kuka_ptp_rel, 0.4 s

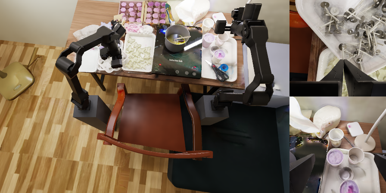R joints 0 70 74 -44 1 1, 352 -400 288, 76 -2 -65, -1 -100 1, 86. L joints -34 103 77 -60 6 -132, 274 193 83, 0 -12 -99, 99 13 -2, 0. Camera -269 28 993, 32 1 -95, 0 -100 -1

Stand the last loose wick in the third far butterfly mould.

L: PTP_REL {A1 0.00, A2 0.49, A3 3.74, A4 -3.25, A5 0.00, A6 0.01}
